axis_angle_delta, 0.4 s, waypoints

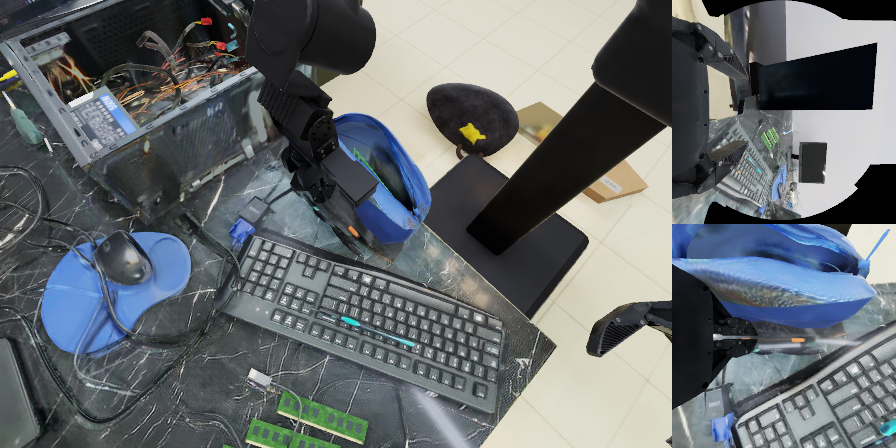R 402 -277 17, -16 0 -99, 99 -1 -16, 7. L 370 217 139, 95 -15 -28, -15 -99 3, 108. Camera 606 -18 565, -31 -32 -90, -75 66 2

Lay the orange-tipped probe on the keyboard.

right position: 0.0 0.0 0.6; rotation: 0.16 0.99 -0.03 0.7; gripper: 0.0
